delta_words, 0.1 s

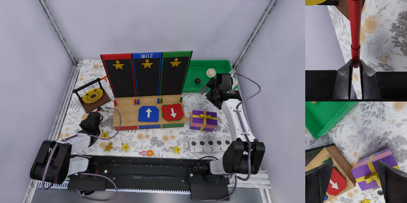R 307 810 504, 15 78 60, 77 29 -56, 85. L -391 957 425, -44 57 69, 54 79 -31, 13. Camera 999, 0 86 51, 100 -1 0

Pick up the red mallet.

R right 0 tipaway 0 L right 9 up 10 near 10 ccw 10 tipright 6 close 13
